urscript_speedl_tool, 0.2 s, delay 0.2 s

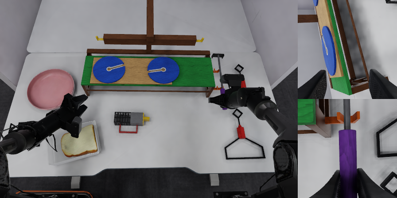R 322 762 376, 1 93 37, 100 0 -2, 18. L -235 713 342, 53 41 74, -23 91 -34, 47. Camera 849, 2 89 45, 100 -2 0

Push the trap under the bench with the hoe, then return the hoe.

speedl(in_tool([-0.144, -0.193, -0.116, 0.12, -0.05, -0.07]), a=5) # right
rq_move(255) # right
speedl(in_tool([0.000, 0.000, 0.000, 0.00, 0.00, 0.00]), a=5) # left
rq_move(136) # left
